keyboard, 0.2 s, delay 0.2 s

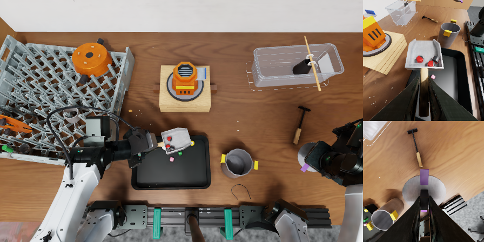R 380 617 103, 16 95 28, 79 5 -61, 14. L -83 662 151, 79 56 24, 28 2 -96, 14. Camera 789, 0 94 33, 100 0 0

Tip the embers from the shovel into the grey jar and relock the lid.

R> x14 L> d19 r2 s12 e1 x14
